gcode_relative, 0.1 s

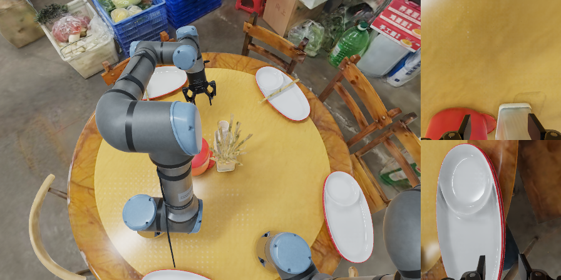R 235 -642 138, -10 48 -87, 20 -85 -49, 40. L 501 166 138, -38 -27 -88, 42 -90 10, 64. Camera -51 -5 1074, 39 10 -92, 24 -97 0

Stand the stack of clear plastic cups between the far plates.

T1 G91 G1 X0.0 Y0.0 Z0.0 A0.0 B0.0 C0.0 S39.6
T2 G91 G1 X-7.9 Y-11.5 Z11.8 A-0.4 B2.4 C-0.4 S63.6
